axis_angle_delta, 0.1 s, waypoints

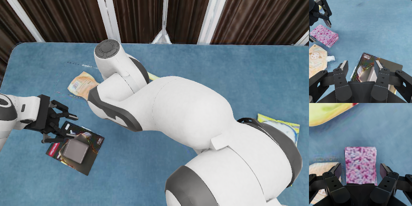R 584 122 38, 1 -2 -100, -55 -84 1, 74. L 424 272 133, 2 -60 -80, -100 -4 0, 52. Camera 232 -8 874, 36 1 -93, 4 -100 1

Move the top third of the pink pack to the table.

right position: -0.3 0.2 0.3; rotation: 0.59 0.53 -0.61 1.5; gripper: 7.5
left position: 0.0 0.0 0.0; rotation: 0.22 0.97 0.09 0.2
